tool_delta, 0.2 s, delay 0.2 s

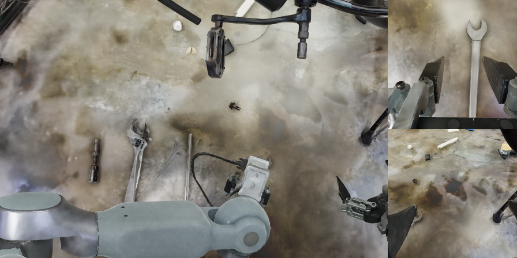R 324 1090 161, -24 57 78, 95 0 30, 101. L 123 1254 165, 14 90 40, 95 0 -31, 43. Camera 1332, 0 98 21, 100 0 0

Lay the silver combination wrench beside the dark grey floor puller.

L505515500499499503501
